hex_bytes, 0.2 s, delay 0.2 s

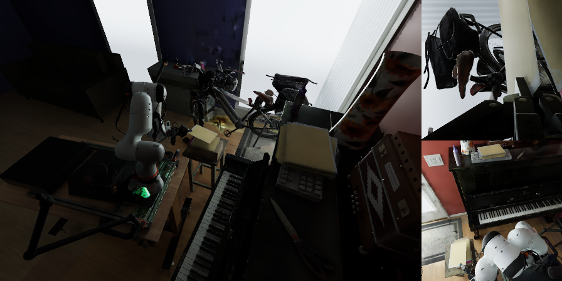R -171 1031 1170, 92 21 32, -20 98 -5, 4. Camera 1102, 0 70 71, 100 0 0

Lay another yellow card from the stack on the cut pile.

80A80A7FA80C80280AFF1
